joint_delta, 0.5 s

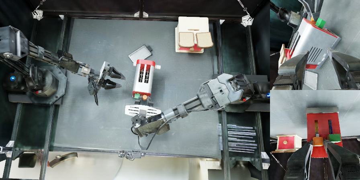R joints 25 36 -15 -36 95 -52, -63 -31 107, 69 -7 -72, 11 99 1, 21. L joints 13 1 64 32 -47 44, 8 81 113, -20 -92 -34, -47 40 -79, 41. Camera -277 1 1035, 26 2 -97, 4 -100 -1

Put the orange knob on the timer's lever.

R507505478504513491515 L500500500500500500501
